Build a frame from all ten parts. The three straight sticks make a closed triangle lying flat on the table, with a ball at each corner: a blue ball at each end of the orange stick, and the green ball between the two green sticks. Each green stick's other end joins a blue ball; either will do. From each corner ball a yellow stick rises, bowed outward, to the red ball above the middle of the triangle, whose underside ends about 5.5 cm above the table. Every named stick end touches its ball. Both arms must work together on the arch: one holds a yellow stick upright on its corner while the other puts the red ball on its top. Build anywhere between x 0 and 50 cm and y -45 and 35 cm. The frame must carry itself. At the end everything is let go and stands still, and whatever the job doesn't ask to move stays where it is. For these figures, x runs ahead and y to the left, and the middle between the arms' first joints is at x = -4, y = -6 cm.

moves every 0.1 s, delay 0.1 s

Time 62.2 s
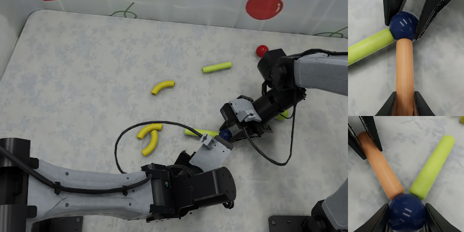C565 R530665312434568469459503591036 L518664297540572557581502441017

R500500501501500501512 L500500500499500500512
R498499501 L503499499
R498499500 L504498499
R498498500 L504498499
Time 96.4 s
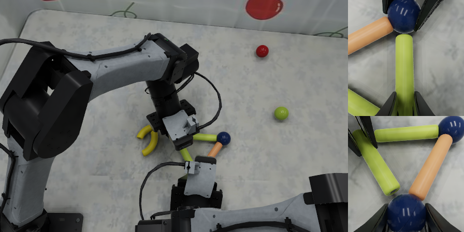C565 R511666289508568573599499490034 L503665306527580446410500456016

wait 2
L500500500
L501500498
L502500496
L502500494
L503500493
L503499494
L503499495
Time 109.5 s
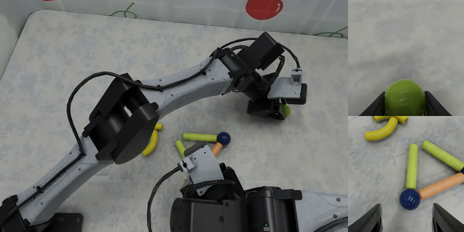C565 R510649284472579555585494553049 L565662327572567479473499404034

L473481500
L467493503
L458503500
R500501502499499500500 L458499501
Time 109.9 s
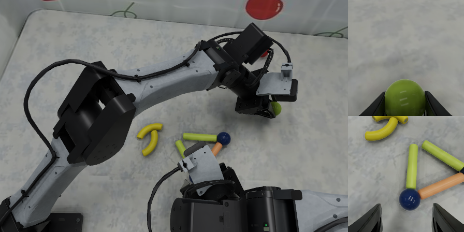C565 R510649284472579555585494553049 L556656326572567480474499403034

R501502505499497500500 L460493501500501497490
R501502506499495500500 L462491500501502496490
R499502506498492500500 L462492500501502496490
R496503504497490500500 L461494499500502497490
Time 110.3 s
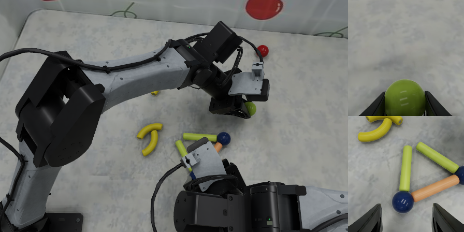C565 R512649287473579555584492553049 L542654326572567481475499403034

R494504504496489500500 L461497498500502498490
R494505504496487500496 L460498497499503498490
R493504506495485501500 L459499496499503499490
R493504506495484501500 L459499495499503499490
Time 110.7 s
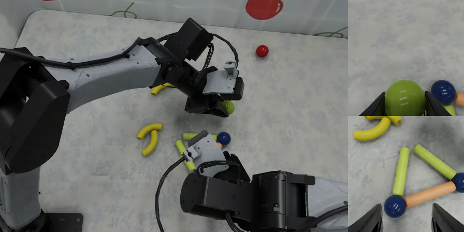C565 R513650290471580552580491559047 L528652325573566482475500403034

R491503506496483501500 L457500494498502499490
R490504505496481501500 L455501492497502500490
R490503505496481501500 L456502491497503500490
R490503506496481502490 L456503491496503501490
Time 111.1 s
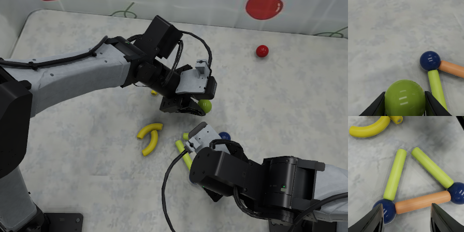C565 R515652295467583545572491568046 L513649325574565484476503403034

R489502505496481502490 L455503489496503501490
R490502505496481503494 L455504488495503501490
R489502505496480503500 L454503487495503501490
R490503505496480502500 L454503487494503501490
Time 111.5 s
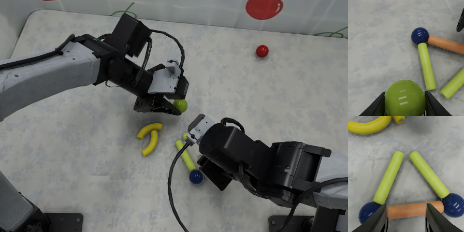C565 R516653299463584539563493577036 L499648325574566485476505403034

R489503505496480502500 L455503486494504501490
R489504506496480502500 L454503484493504500490
R488503507496480502500 L454502483493504500490
R486500508496480503500 L456502482492504500490
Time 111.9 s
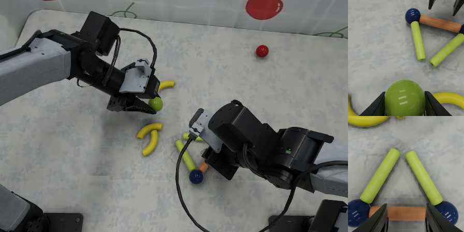C565 R518656302462587531553493585036 L484647325574566486476506403034

R484497509497480504500 L461501481492504500490
R484495509497481505500 L467501481492504500490
R486495507497482505500 L472500480492504499490
R486495504497484505500 L479500482492503499490
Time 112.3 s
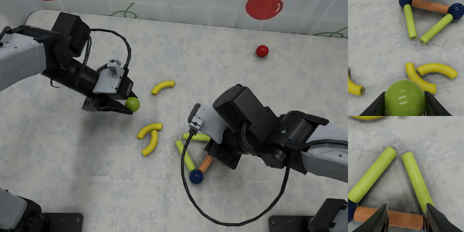C565 R518657307459588524542495591036 L472647324573567486475507403034

R487496505497484504500 L488501483491502499490
R489498505496484503500 L495502484491502499490
R490498506496485503500 L498502486491501499490
R491499504496486503500 L498502487491501499490
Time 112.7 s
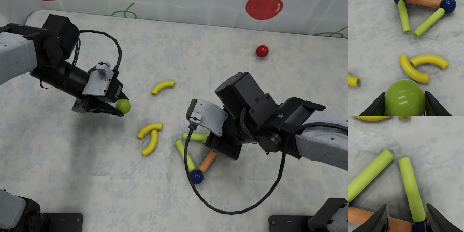C565 R518658310457589518532496595036 L470646323572567485473507404034

R490498502496486504500 L499502488491500499490
R490498502496487504500 L499502489491500499490
R491498503496488504500 L499502491491499499490
R491498503496488504500 L499503493493499499490
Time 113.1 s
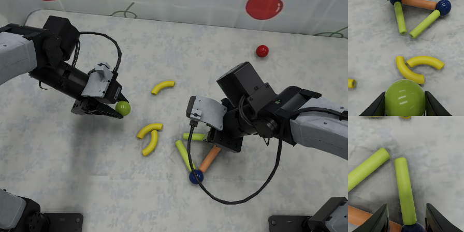C565 R518658312457589513523497597036 L469646321573566482473504404034

R491498501496490504500 L500503496495500499490
R490497498496492504500 L500504498496500500490
R490497496496494504500 L500504500
R490497496496495505500 L500502501
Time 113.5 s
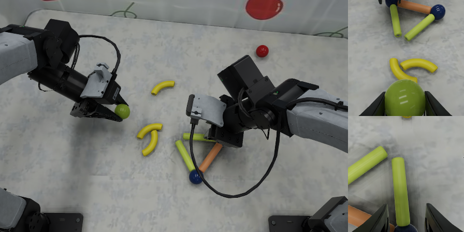C565 R518659313457589511519497598036 L469646320573565479473500404034

R490497497496496505500
R490497497496497505500 L500499502
R492497498496497504500 L500499502
R494497498498498503500 L500499502
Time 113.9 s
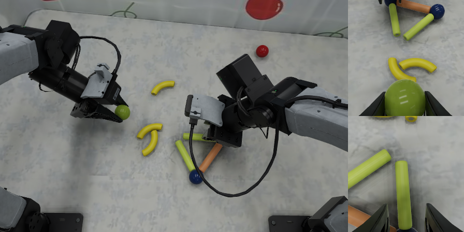C565 R516658313454589508516500599036 L469647320573565479473499404034

R497498499 L500499502
hold
L500499502
L500499502
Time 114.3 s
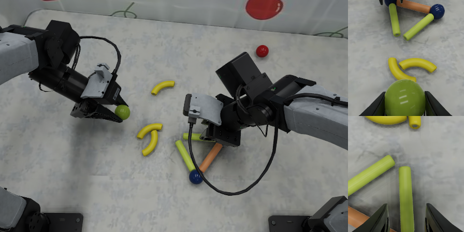C565 R515658312452588506515501599036 L469647320573565479473499404034

L500499502
hold
hold
hold
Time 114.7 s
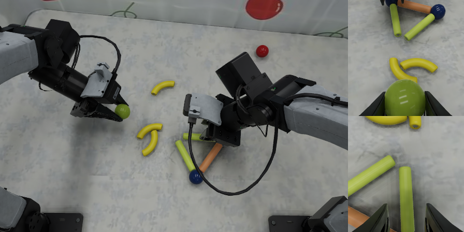C565 R515658312452588506515501599036 L469646320573565479473500404034

hold
R499509500
R496516501500498500500
R497516501
R497520500
R496518499500498501500
R495518499501497502500
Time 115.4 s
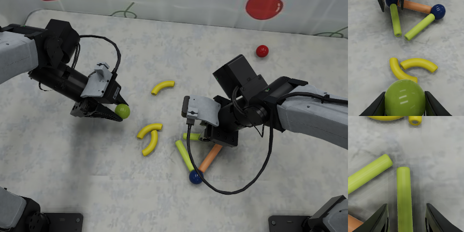C565 R515662313453588505514502599036 L469646320573565479473500404034

R495515499501497502500
R495512499
R495510499
R496512498
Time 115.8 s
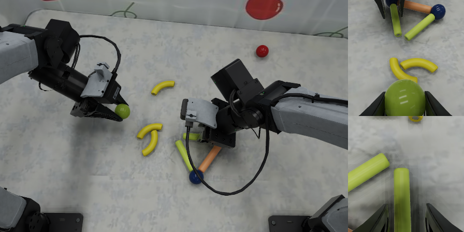C565 R514665314452588505513501599036 L469646320573565479473500404034

R497512497
R497512497
R496511496
R497509496
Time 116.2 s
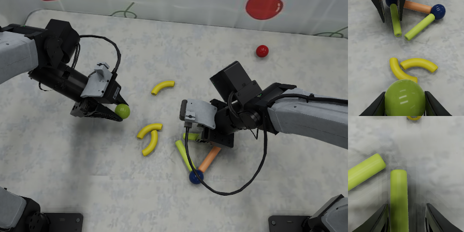C565 R513668314452587506512500599036 L469646320573565479473500404034

R498507495
R498506495
R498506495
R499506494
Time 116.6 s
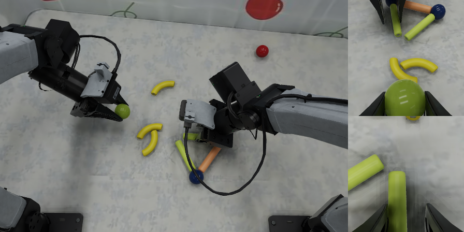C565 R513668315451587506512500599036 L469646320573565479473500404034

R499506494
R499505494
R498502497
hold
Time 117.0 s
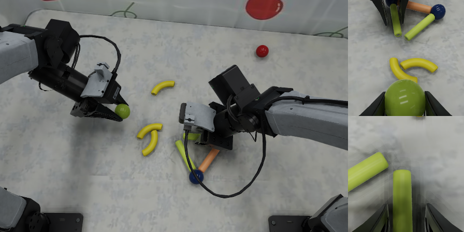C565 R513670313452587505511501599036 L469646320573565479473500404034

hold
hold
hold
hold
R503502497498501498472
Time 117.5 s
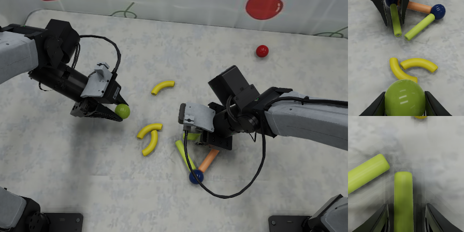C565 R513669313451587505511501599036 L469646320573565479473500404034

R505503494496501497472
R501495499498502499486 L507501500500502499490
R498488504500502501492 L515502500499504497490
R498487505501504502492 L526506500498508495490
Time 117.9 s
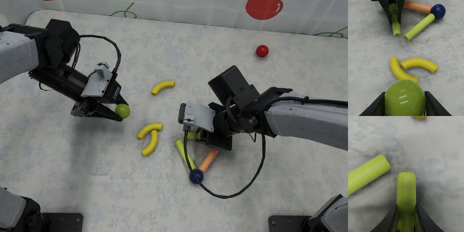C565 R513669313451587505512501599016 L470647320573565479473499404034

R498486507501506503492 L534508499498510493490
R498486509502507504490 L541511498497512490490
R498485510503508505490 L543513498497512489490
R499486510504507505490 L535509499498509489490
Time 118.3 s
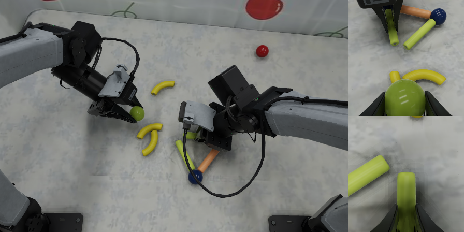C565 R513669313451587505517504598016 L480653321573560467461497408034

R500487509504507505490 L533510499499508490490
R501488509504507505490 L530510499499507490490
R501488509504506504490 L529510500499507490490
R501488508504506504490 L525511498498507491490
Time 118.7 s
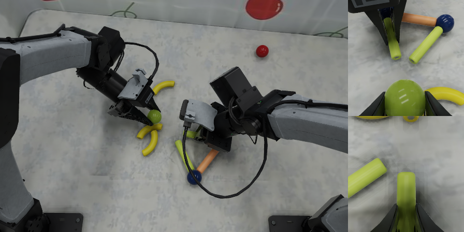C565 R513668313449586507522504598016 L489658321573555460453498412034

R501488509504505504490 L521508497498505492490
R502489508504504503490 L517505498499504493490
R502489509505504503490 L515503497499504494490
R502489509505503503490 L512501497499503495490
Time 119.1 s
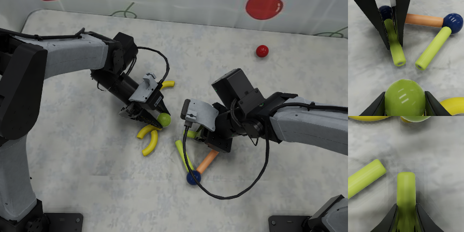C565 R513668313448585509524505597016 L493662321573552456449499414034

R502489508504503502490 L511501497498503495490
R501490509504502502490 L510502496498502496490
R501492507504502501490 L511503496498502496490
R501496505 L511503494497503496490
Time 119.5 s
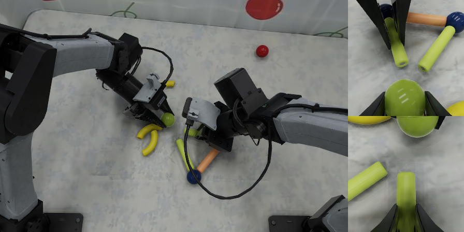C565 R513667314447584511525504597016 L495663322573551455448500415034

R501499503 L510502495498502496490
R501500502 L508500496498502496490
R501501501 L506498495498501497490
R502501501 L505497495498501497490
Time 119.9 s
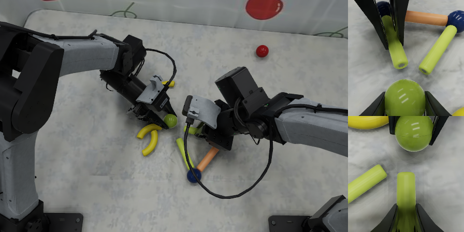C565 R513666315446583512526502597016 L496665322573550454446501416034

R502501501 L505498494497501497490
L505497494497501497490
L505497494497500497490
L504498495
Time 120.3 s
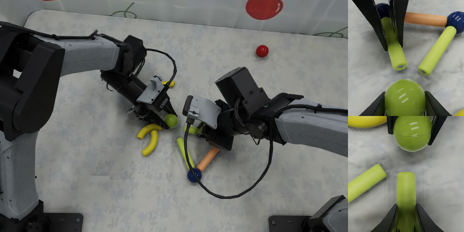C565 R513666315447584513526502596016 L497664321574549453446501416034

L502499497
L500500498
L499501498
L499502498
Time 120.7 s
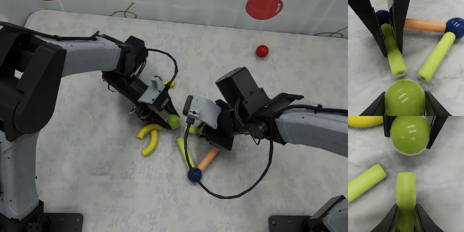C565 R513666315447584513526501596016 L498664321575547453446501416034

L498502498
hold
hold
hold
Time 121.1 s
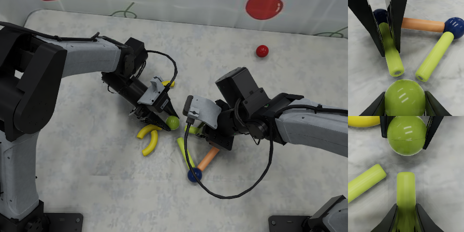C565 R513666315447584513526501596016 L498664320574547452446500416034

hold
R499499500 L500502500
R499498500 L501505499
R500497500 L502507499
R500497500 L502506499
R500497500 L502505499
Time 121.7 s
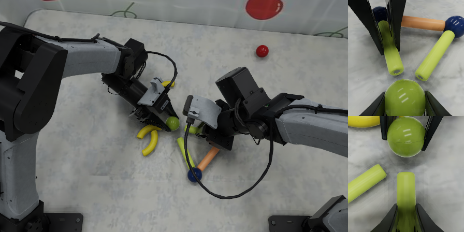C565 R513666315447583514526501596016 L498665320575547453446500416034

L501504499
L501504499
L500503499
L500503499
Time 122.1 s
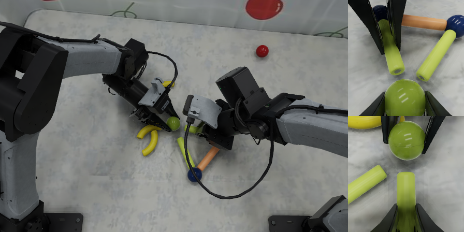C565 R513666315447583514526501596016 L498665320575547453446501416034

L500503499
L500502499
hold
R498498501
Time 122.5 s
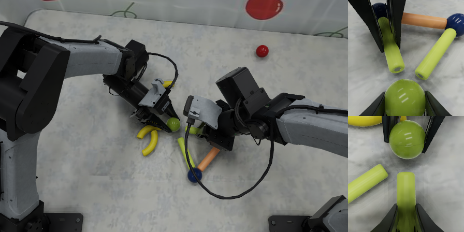C565 R514666315447584513526502596016 L498666320575547453446500416034

R498498502
R498498502
R498498502
R499499501
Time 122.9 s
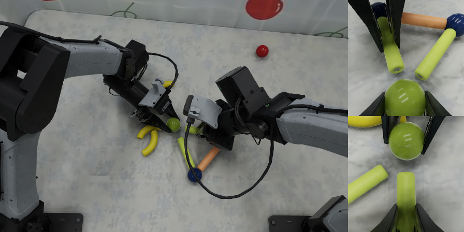C565 R513665315447584513526502596016 L498666320575547453446500416034

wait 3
L501500500
L502500500
L505500499
L507499499
L506499499
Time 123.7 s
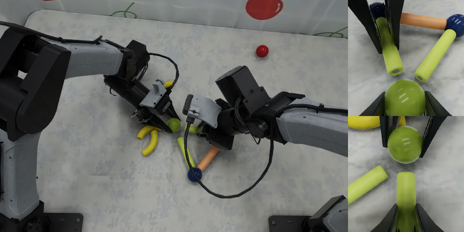C565 R513665315447584513526501596016 L499666320574547452446500416034

L504499500
L502499502
hold
hold
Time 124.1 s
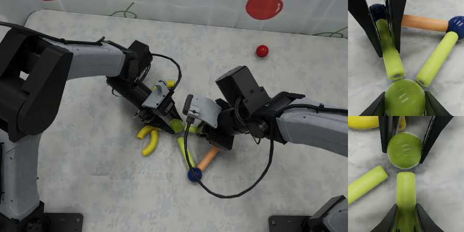C565 R513665315447584513526501596016 L500666319574547452446500416034

hold
hold
L503499500
L504499499
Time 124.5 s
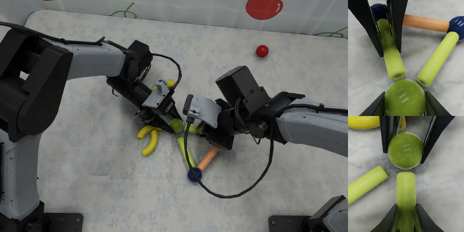C565 R513665315447584513526501596016 L500666319574547452446500416034

L506499498
L506498498
L505498498
L504497499
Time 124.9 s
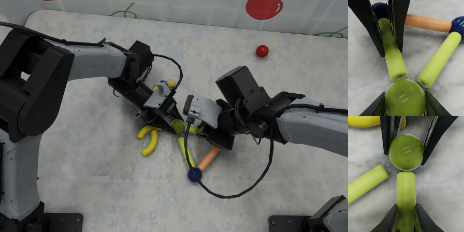C565 R514665315448584513527502596016 L501667319574547453447499415034

L504497499
L504497499
L504497499
L503497499
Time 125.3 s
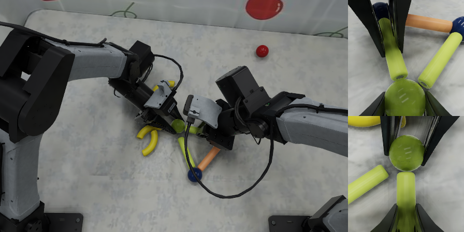C565 R514666315448584513527502596016 L501667319574547453447499415034

L502497499
L501496501
L500496501
L501496500
L501496500
L500496501
L500497500
L500497500
L500497500
L500497500
L500497500
L501497500
